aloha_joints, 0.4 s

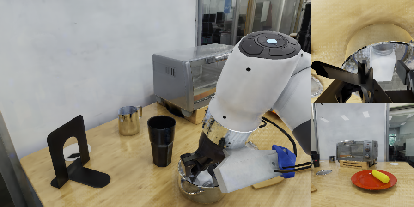R joints 35 19 -10 -132 -40 162 83, 526 235 36, 32 -12 -94, 36 93 0, 50. Camera 299 560 396, 71 -58 -41, -64 -77 -2
[0.616, 0.336, -0.179, -2.298, -0.697, 2.819, 1.448, 0.56]

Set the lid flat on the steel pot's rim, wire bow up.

[0.561, 0.241, -0.124, -2.321, -0.590, 2.753, 1.277, 0.56]
